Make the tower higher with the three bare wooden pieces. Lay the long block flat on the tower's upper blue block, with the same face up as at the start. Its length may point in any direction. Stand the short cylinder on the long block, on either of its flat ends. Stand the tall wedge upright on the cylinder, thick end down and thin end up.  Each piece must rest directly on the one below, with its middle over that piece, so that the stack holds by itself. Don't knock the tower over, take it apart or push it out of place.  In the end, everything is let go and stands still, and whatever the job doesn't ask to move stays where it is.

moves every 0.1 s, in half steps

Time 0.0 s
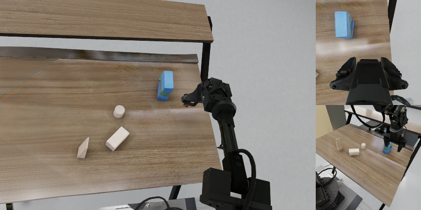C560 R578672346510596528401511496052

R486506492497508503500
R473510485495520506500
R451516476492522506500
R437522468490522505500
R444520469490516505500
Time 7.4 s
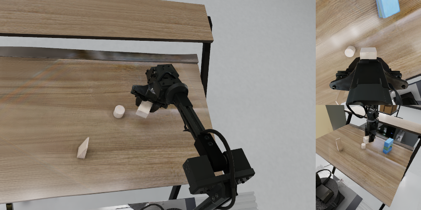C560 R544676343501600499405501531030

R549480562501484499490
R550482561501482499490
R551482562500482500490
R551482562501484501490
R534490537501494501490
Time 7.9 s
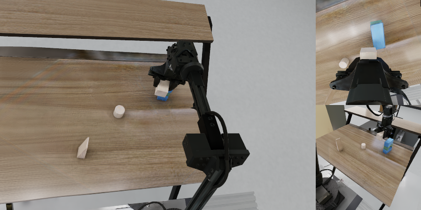C560 R554672357501600500401501516030

R528498532500492500490
R528498535500486500490
R531498537501488499490
R529500530501492499490
R523500525500492500490
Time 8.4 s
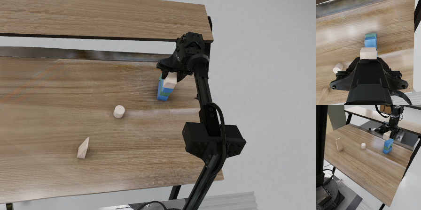C560 R560672364501600500400501506030

R516498515
R512502511500496500490
R509506508500492500490
R507508507500492500490
R507508507503492500490
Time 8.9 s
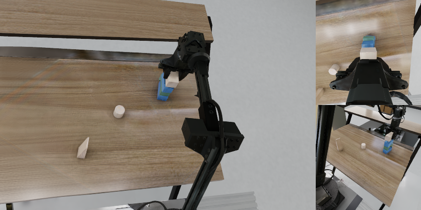C560 R561674366501600498400501500030

R509508508503492500490
R507506507
R506504505
R504500504
R503496503
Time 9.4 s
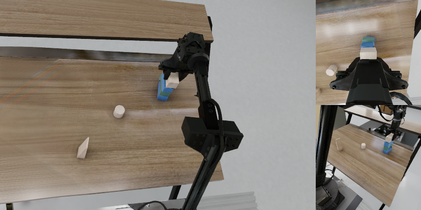C560 R562676366501600498400501498030

R503496503
R503494503
R503494503
R503496503
R503496503
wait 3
R496502502
R489506500499500501490
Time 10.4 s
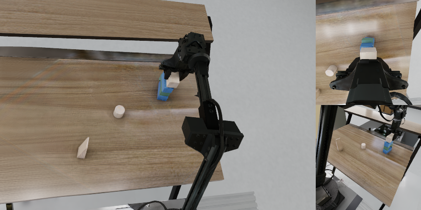C560 R562676367501600499400501497030

R486506498
R490508499
R493510499
R494514497
R494516497
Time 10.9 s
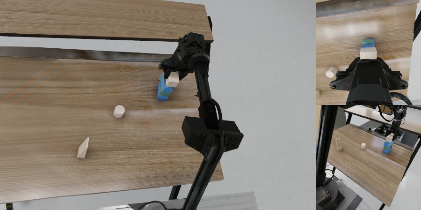C560 R562677368501600500400501497030

R494514497
R494514497
R494510495
R494508495
R494504497
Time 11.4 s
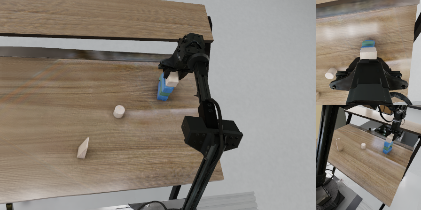C560 R562677368501600501400501497030

R494504497
R494504497
R494504497
R496502499
R497502497
hold
R497502497
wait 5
R500500500500500500524
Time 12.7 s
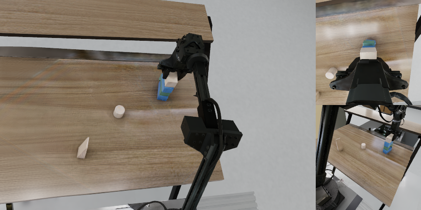C560 R561678368501600500400501497033

R500500500500500500524
R500500500500500500516
hold
hold
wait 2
R500482500
